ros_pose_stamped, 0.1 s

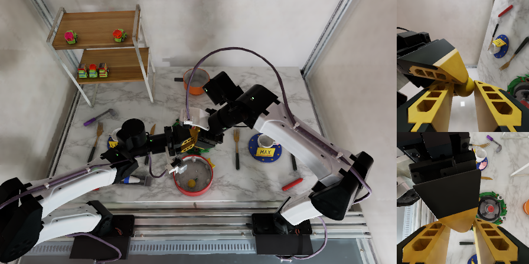R 219 -14 259, 6 55 -83, 100 -4 5, 33. L 219 -5 253, 24 -97 -9, -2 8 -100, 29. Camera -109 -6 850, 50 -1 -86, -1 -100 1
right_pose: {position: {x: 0.2188, y: -0.0138, z: 0.2594}, orientation: {x: -0.685, y: -0.669, z: -0.223, w: 0.182}}
right_gripper: {position: 0.0326}
left_pose: {position: {x: 0.2187, y: -0.0048, z: 0.2526}, orientation: {x: -0.089, y: 0.732, z: -0.671, w: 0.080}}
left_gripper: {position: 0.0289}

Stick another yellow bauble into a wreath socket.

right_pose: {position: {x: 0.2170, y: -0.0188, z: 0.2636}, orientation: {x: -0.684, y: -0.672, z: -0.217, w: 0.183}}
right_gripper: {position: 0.0421}
left_pose: {position: {x: 0.2174, y: -0.0041, z: 0.2516}, orientation: {x: -0.088, y: 0.732, z: -0.670, w: 0.082}}
left_gripper: {position: 0.0228}
